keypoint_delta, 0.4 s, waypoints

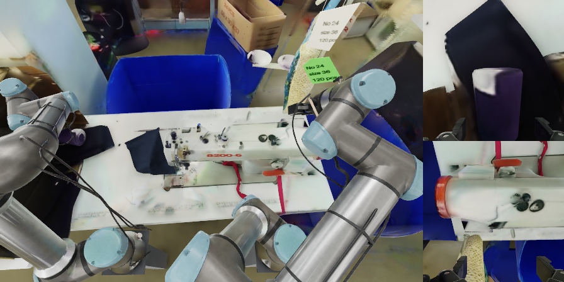R 321 576 461, 0 87 50, -100 2 -3, 88. L -703 888 586, -3 100 7, -13 7 -99, 88. Camera 1459, 1 86 52, 100 -2 0

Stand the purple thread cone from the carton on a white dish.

L499564504499500501498500501
